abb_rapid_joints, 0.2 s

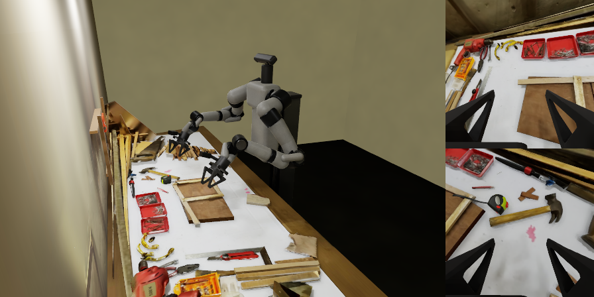R joints 25 56 20 -136 39 54 -16, 464 -281 121, 59 27 -76, 42 -91 0, 89. L joints 23 33 15 -149 33 71 19, 464 290 180, 73 18 -66, 2 -97 -25, 89. Torso joints 665. Base. Camera 887 1537 821, -35 -87 -34, -93 37 0
T_ROB_R: MoveAbsJ [24.7,55.9,19.9,-136.2,39.3,54.4,-16.4], vmax, fine, tool0;
T_ROB_R: g_MoveTo 89.2;
T_ROB_L: MoveAbsJ [23.5,33.4,14.9,-149.2,33.2,71.1,19.4], vmax, fine, tool0;
T_ROB_L: g_MoveTo 89.2;
Set_torso [665.1];
Set_base [0.0,0.0,0.0];

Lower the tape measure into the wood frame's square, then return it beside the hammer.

Set_base [9.7,2.1,0.0];
